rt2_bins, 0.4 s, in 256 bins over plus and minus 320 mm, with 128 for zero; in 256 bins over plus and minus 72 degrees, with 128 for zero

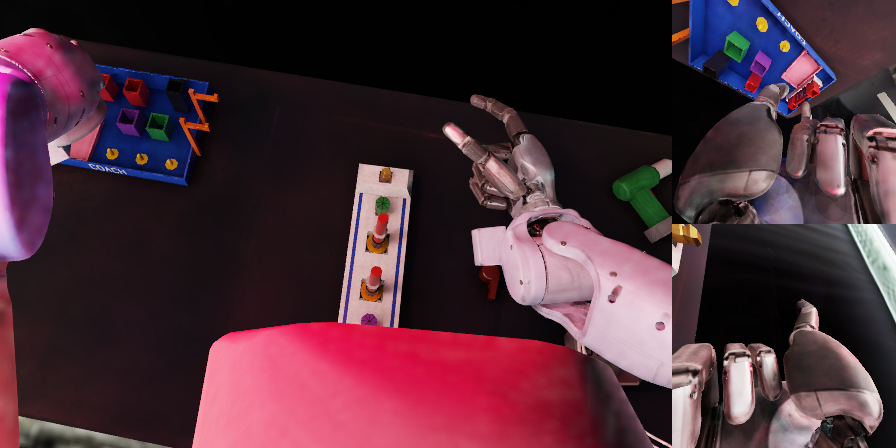R 550 -75 158, 45 89 1, -73 36 58, 94, tips -65 -36 198, -66 -149 200, -28 -75 101, -8 -76 93, 11 -84 84. L 528 473 112, 4 4 -100, 13 99 4, 32, tips -49 74 196, -47 115 195, -28 79 96, -7 80 91, 13 87 82. Camera 172 37 790, 34 4 -94, 13 -99 0

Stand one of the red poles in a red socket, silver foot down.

0 128 128 128 128 128 128 0 128 128 128 128 128 128 128 128 128 128 128 128 128 128 128 121 77 140 110 123 87 165 128 128 128 128 128 128 128 128 128 128 128 128 128 128 128
